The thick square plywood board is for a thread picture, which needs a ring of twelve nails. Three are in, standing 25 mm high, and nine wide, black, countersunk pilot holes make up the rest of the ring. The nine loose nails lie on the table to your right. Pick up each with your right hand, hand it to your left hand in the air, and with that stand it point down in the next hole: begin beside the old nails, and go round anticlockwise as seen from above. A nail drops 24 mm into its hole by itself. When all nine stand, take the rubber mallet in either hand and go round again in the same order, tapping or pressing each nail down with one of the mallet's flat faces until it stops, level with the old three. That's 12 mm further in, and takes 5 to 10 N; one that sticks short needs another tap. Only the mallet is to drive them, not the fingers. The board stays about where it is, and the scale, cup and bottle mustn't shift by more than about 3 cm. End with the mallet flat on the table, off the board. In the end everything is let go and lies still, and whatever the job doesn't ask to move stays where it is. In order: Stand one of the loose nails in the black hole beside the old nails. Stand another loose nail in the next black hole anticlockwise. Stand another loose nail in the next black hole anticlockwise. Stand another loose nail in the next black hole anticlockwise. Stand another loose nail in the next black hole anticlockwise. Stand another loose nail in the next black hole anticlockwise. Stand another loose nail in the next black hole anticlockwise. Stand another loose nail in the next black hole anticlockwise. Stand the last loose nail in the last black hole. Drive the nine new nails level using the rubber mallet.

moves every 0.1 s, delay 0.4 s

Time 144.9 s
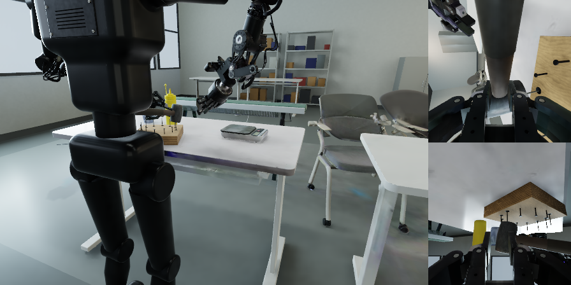C518 R487549495451564559423500436025e535451441 L453553517593538501462593497025e341498503

L490516496
L491516496500500504490
L491515497500500504490
L492514497500500504490
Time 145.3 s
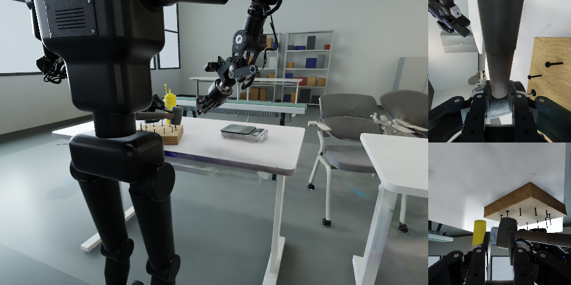C518 R487549495451564559423500436026e535451441 L453557516593536501464593497025e342500502

L492514497500500504490
L492514497499500504490
L492514497499500505490
L492514498499500505490
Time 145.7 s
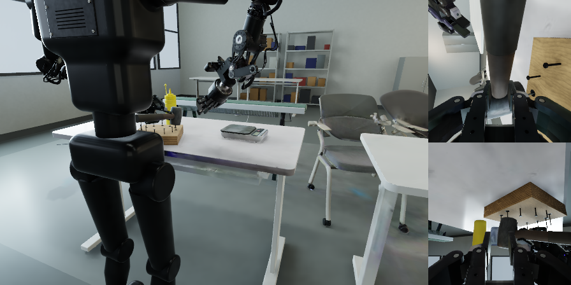C518 R487549495451564559423500436026e535451441 L453557516594535501465594498025e342500501

L492513498500500504490
L492513498500500504490
L491515498500500504490
L490516498499500504490
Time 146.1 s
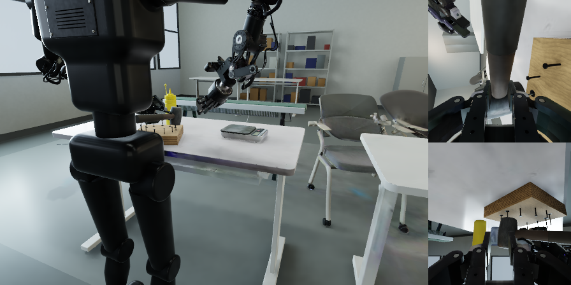C518 R487549495451564559423500436026e535451441 L453557516594535501465594498025e342500501

L490516498499500505490
L491516498500500505490
L491516498500500505490
L491516498500500505490
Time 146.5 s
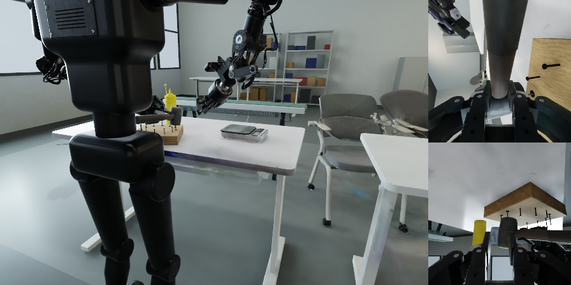C518 R487549495451564559423500436026e535451441 L453557516594535501465594498025e342500501

L491516498499500505490
L491516498499500505490
L491516498499500505490
L491516498500500505490
L494511499500500505490
L497506500500500505490
L498498501499500505490
L500491502500500504490
L499484507501499502490
L499479511501498500490
